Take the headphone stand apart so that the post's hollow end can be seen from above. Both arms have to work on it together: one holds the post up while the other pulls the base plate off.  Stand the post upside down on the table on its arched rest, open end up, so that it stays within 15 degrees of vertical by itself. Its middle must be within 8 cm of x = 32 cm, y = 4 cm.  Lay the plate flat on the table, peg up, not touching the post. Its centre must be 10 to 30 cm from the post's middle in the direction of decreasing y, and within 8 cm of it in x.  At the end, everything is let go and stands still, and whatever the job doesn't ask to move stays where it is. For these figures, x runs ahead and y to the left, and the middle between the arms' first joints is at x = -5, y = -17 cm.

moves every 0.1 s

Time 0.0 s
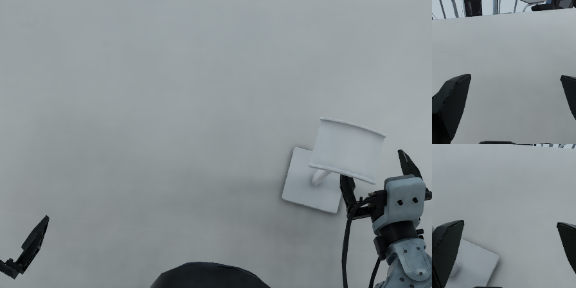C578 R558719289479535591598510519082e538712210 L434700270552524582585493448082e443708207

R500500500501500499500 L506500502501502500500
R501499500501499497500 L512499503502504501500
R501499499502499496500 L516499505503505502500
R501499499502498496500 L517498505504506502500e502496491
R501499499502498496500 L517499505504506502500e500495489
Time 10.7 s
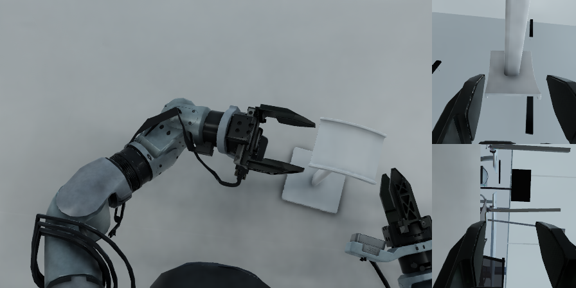C578 R561710281482505598502400505043e550706201 L528690289594472482520503598055e456691268

L511495497499500497500
L511495497499500497493
L512494498499500498493
L514494497499500498500e510495504
L514494497
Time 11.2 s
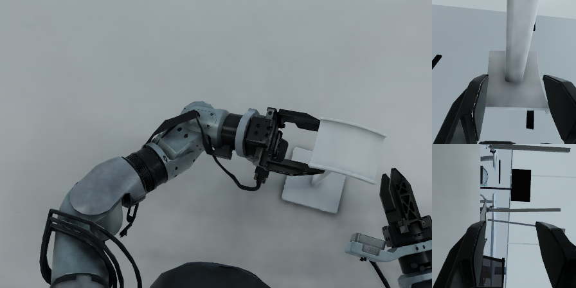C578 R561710281482505598502400505043e550706201 L534687288593467482520503598049e460691269

L511498497499500499500
L511499496499500499495
L513497497500500499495
L513496497
L510498498500500501493
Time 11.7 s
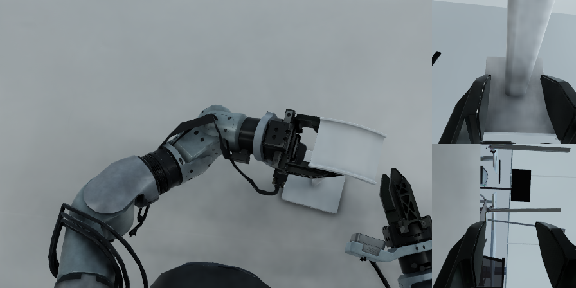C578 R561710281482505598502400505043e550706201 L539685286592465482520504598043e464690269

L506501498500500501494
L504502498500501501460
L502503498500501501461
L501503499500500501477
L501503499500500501480
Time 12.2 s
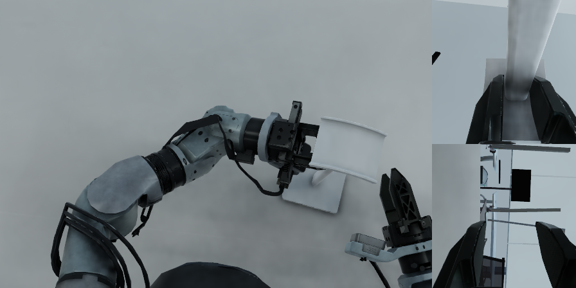C578 R561710281482505598502400505043e550706201 L540684286592465482520504598021e465690269

L501503499500500501480
L501503499500501501480
L501496499
L500490500
L500490499
L498487501500496499490
L497485504500492499490
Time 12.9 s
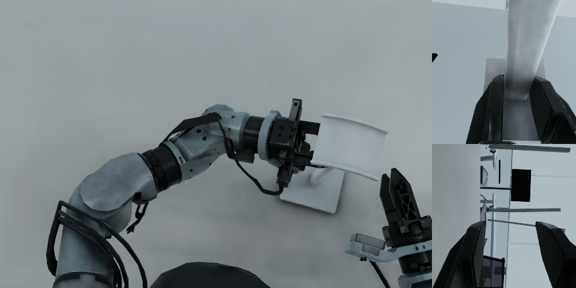C578 R561710281482505598502400505043e550706201 L540682287593467485517505598021e463688270

L495482503501490499490
L496479502501490499490
L498484501501493498490
R495500501501497500500 L497485502501493498490
R491500503501495500500 L494485506501491498490e490488503
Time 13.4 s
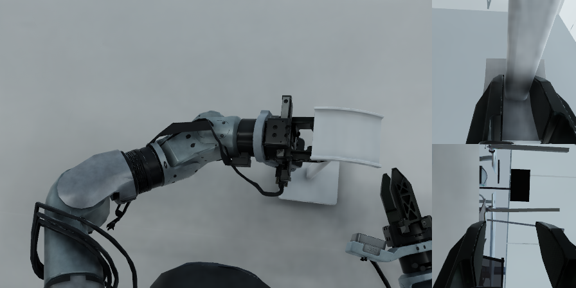C578 R561709281481504598502400504043e550706201 L538677289595468499503505600021e456685271

R486501504500493500500 L491483507502489498490e488485503
R483502504499492500500 L491483508501489498490
R483501503499492500500 L491485509500488498490
R483501504499492500500 L491484509501488498490
R483501504499492500500 L491483508501489498490
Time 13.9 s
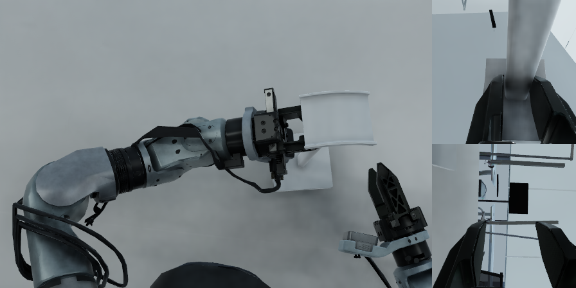C578 R556709283472504596501400504043e552706203 L534673293594469516485505599021e451680272

R483501504500492500500 L490483508501489498490
R488501502499494500500 L493486505501493498490
R488501502499494500500 L493487505502493498490
R487501503499494500500 L492486507502491498490
R484500504500493500500 L489484510502489498490e494485501
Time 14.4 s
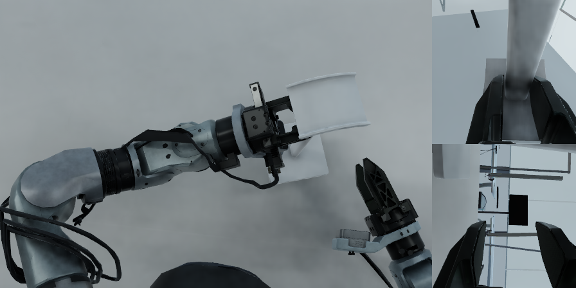C578 R551709285464504593501400504043e553706206 L531669297590469529471504596021e448678271

R484500503500492500500 L489484509502489498490e495484501
R488501502500494500500 L492488506501492498490
R488502502499494500500 L491491507500492498490
R486501503499494500500 L490487509501491498490
R484501503500492500500 L488484511502489498490
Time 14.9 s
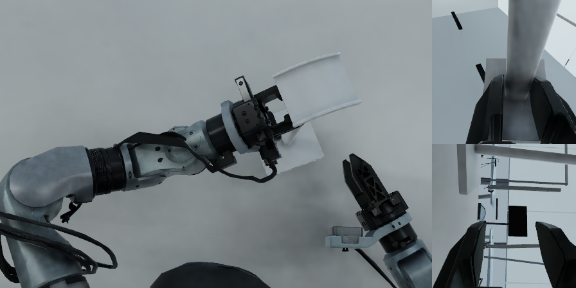C578 R546709287456504590501400504043e554706208 L527666301585469542457504590021e446673271

R484501503500492500500 L489484509502489498490
R488501502500494500500 L492487506501492499490
R488501502499495500500 L493488506501493499490e499488500
R488501502499494499500 L492488507502493499490e499488500
R488501503500494499500 L490489508501492498490
